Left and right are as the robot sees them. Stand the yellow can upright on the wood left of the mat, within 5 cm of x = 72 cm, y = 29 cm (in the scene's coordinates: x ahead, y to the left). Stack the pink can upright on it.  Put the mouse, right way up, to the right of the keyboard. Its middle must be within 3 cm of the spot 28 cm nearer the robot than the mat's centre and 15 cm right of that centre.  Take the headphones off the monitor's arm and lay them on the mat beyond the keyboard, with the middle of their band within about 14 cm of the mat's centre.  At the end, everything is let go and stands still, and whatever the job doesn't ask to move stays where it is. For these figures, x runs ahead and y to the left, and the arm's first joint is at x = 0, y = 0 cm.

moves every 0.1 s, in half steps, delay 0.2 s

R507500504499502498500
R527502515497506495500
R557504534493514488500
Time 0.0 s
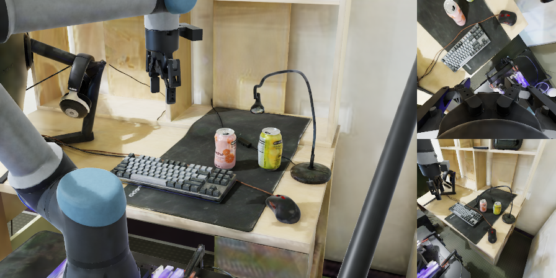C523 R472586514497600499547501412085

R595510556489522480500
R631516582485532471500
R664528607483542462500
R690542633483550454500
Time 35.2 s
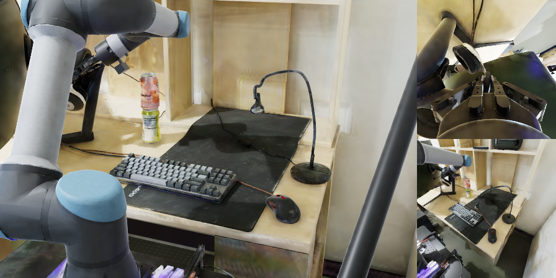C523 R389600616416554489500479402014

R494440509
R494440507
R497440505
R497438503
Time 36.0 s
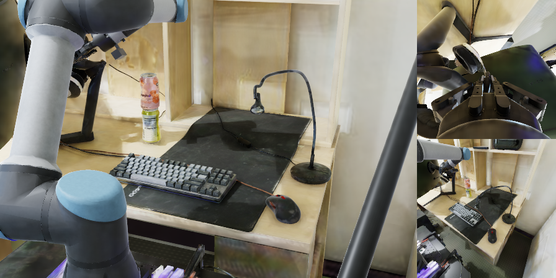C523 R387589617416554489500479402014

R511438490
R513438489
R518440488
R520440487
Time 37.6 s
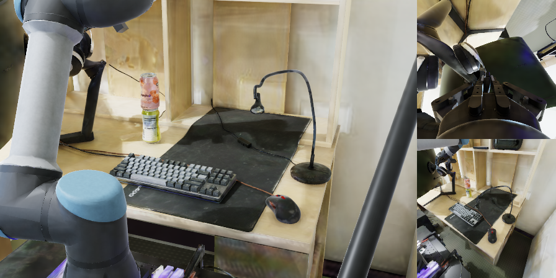C523 R391567612416553489500479402014

R510438501
R508438502
R508442502
R508446502504504499490
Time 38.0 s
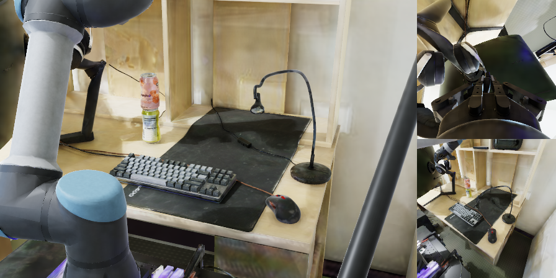C523 R392560611416553489500480402014

R509448498507510498490
R509460498507508498490
R509468498507508498490
R508478500504506499490
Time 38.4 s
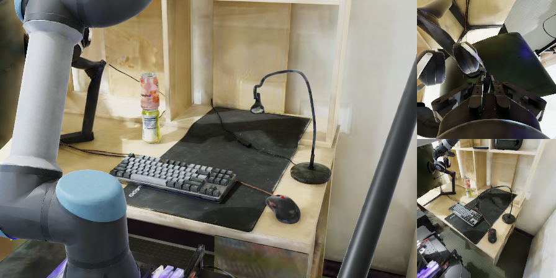C523 R392555611416554491498481402014

R508484500
R506486500
R506488500
R506490500
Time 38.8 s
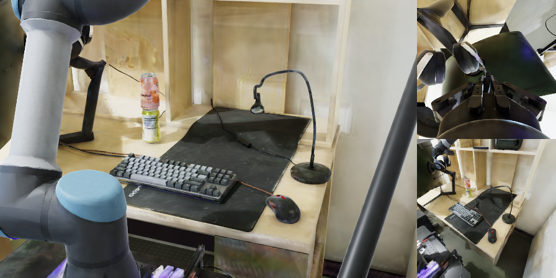C523 R392554611416554493496482402014

R504492499
R504496501
hold
hold
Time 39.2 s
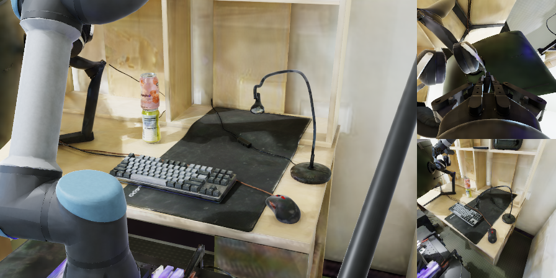C523 R393552611416554494495483402014

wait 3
R503504497501498498490
R517516492504500493490
R538532481507500483490
R566550468512502472490
R595568455517504461490
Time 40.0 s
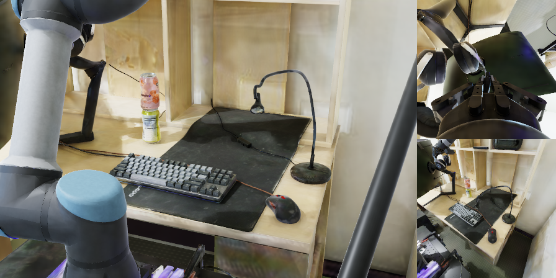C523 R394553611417556495495484401014

R621586441521506452490
R643600428524508442490
R661610416525512436490
R671616407527518430490
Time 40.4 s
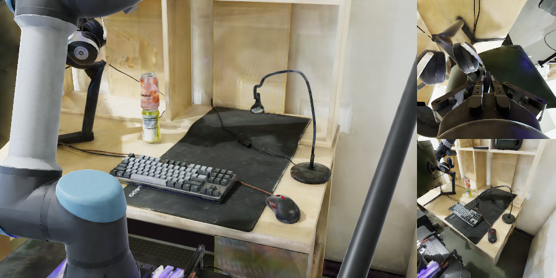C523 R405561605427569500492492401014

R678616398527522429490
R675614393525526428490
R668606389524528432490
R655594392521528437490
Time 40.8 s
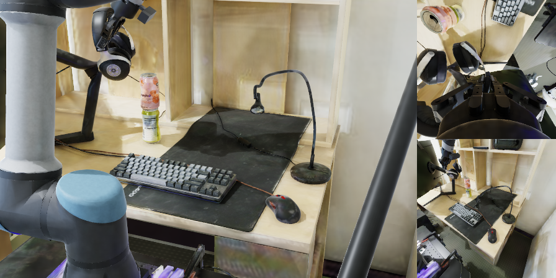C523 R428577593454587515484508402014

R634580399519526445490
R610564411516524455490
R580548432511518466490
R553530454508512477490
